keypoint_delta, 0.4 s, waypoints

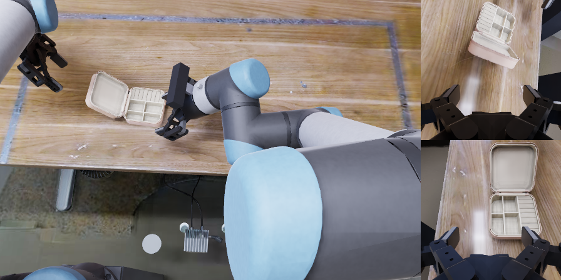R -106 806 380, -67 74 8, 13 0 99, 85. L -348 764 461, 47 85 -24, 13 -34 -93, 85. Camera 889, 1 93 36, 100 -1 0

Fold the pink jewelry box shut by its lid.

R493523501489481557475481449 L515515500493516544506483453
